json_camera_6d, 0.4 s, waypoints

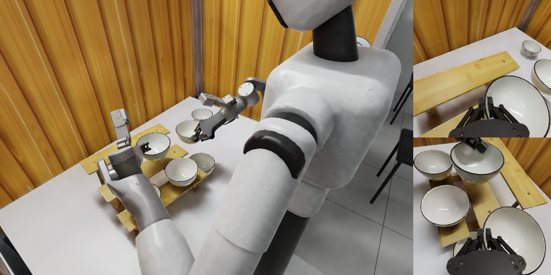R -45 4 874, -78 61 15, -43 -69 59, 7. L -230 33 786, -18 -14 97, 94 -33 12, 7. Camera 734, 0 -78 -62
{"right": {"position": [-0.045, 0.004, 0.874], "rotation": [-0.461, -0.392, -0.796, -0.428, -0.687, 0.587], "gripper": 0.007}, "left": {"position": [-0.230, 0.033, 0.786], "rotation": [-0.305, -0.934, -0.188, 0.936, -0.330, 0.122], "gripper": 0.007}}

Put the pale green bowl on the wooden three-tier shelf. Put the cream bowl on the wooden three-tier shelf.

{"right": {"position": [-0.099, 0.024, 0.809], "rotation": [-0.419, -0.366, -0.831, -0.507, -0.665, 0.548], "gripper": 0.000}, "left": {"position": [-0.303, 0.070, 0.736], "rotation": [-0.334, -0.921, -0.199, 0.915, -0.367, 0.165], "gripper": 0.000}}
